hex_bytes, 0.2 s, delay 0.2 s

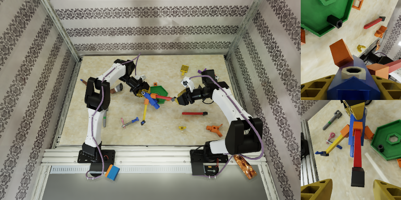R 135 773 441, -81 57 14, 45 45 77, 47. L -46 842 515, 74 56 -37, 63 -78 8, 38. Camera 966, -2 87 49, 100 2 0

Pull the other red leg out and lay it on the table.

7F87FB8668087F67FB7E2800800800800800800FFF
